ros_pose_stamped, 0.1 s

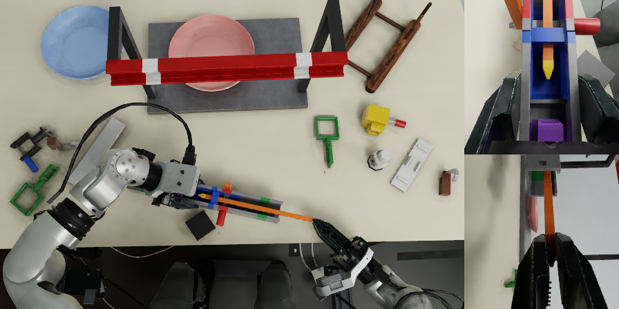R 227 -178 73, 66 75 0, 1 0 100, 7. L 277 49 76, -14 -69 -71, -98 19 1, 38. Camera 136 -21 830, 28 1 -96, 2 -100 0
right_pose: {position: {x: 0.2267, y: -0.1777, z: 0.0726}, orientation: {x: 0.251, y: 0.661, z: 0.663, w: 0.246}}
right_gripper: {position: 0.0075}
left_pose: {position: {x: 0.2773, y: 0.0488, z: 0.0756}, orientation: {x: 0.587, y: -0.713, z: 0.240, w: 0.299}}
left_gripper: {position: 0.0380}

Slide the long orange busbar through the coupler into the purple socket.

right_pose: {position: {x: 0.2280, y: -0.1686, z: 0.0727}, orientation: {x: 0.250, y: 0.661, z: 0.663, w: 0.246}}
right_gripper: {position: 0.0000}
left_pose: {position: {x: 0.2773, y: 0.0489, z: 0.0756}, orientation: {x: 0.587, y: -0.713, z: 0.241, w: 0.298}}
left_gripper: {position: 0.0000}
